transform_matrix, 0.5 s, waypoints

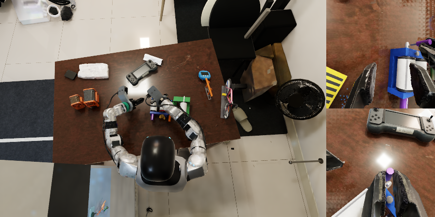R 413 61 92, 67 53 -52, 67 -73 11, 8. L 375 143 81, 56 -56 -61, -8 -77 63, 49. Camera 1 -12 1078, 31 2 -95, 1 -100 -1
right matrix: 0.324 0.671 0.667 0.413 0.426 -0.733 0.530 0.061 0.845 0.113 -0.523 0.092; gripper: 0.008
left matrix: 0.823 -0.079 0.563 0.375 0.306 -0.774 -0.555 0.143 0.480 0.629 -0.612 0.081; gripper: 0.049

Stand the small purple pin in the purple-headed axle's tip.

right matrix: 0.327 0.662 0.674 0.411 0.388 -0.745 0.543 0.055 0.862 0.084 -0.500 0.088; gripper: 0.000
